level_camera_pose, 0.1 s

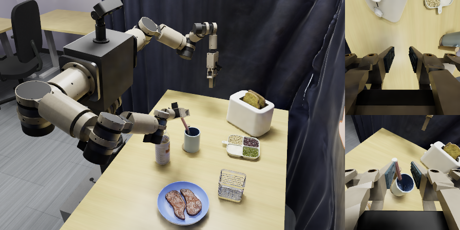R 46 743 1088, 28 55 79, 94 -33 -10, 29. L 228 761 1423, 3 97 -26, -46 -22 -86, 28. Camera 968, 0 56 83, 100 0 0
R512686522528555579594467490029 L557690606503597474454478414028

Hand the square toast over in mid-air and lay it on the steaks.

R512686522528555579594467490027 L566690599509592461446472421028
